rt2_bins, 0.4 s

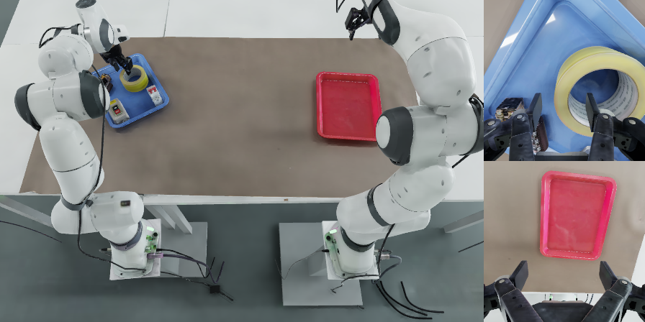R 544 -403 373, -7 -1 -100, 3 -100 1, 89. L 676 515 65, 0 0 -100, -37 -93 0, 53. Camera -248 -22 1151, 41 2 -91, 1 -100 -1

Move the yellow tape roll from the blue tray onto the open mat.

0 128 128 128 128 128 128 0 128 128 119 128 128 128 117
